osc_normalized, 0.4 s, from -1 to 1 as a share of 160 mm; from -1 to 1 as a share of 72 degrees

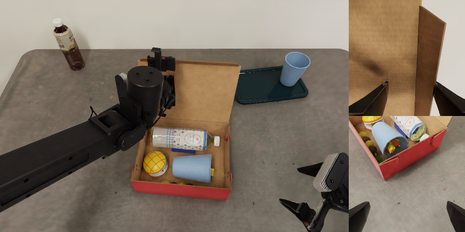R 195 -255 174, 46 54 -71, 77 -64 1, 87. L 446 15 282, 93 -28 -24, 25 -1 97, 50. Camera 1 -4 718, 57 2 -82, 1 -100 -1

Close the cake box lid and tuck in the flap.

[0.000, 0.000, 0.000, 0.000, 0.000, 0.000, -0.99, -0.003, 0.002, -0.100, -0.015, -0.175, -0.005, -0.13]
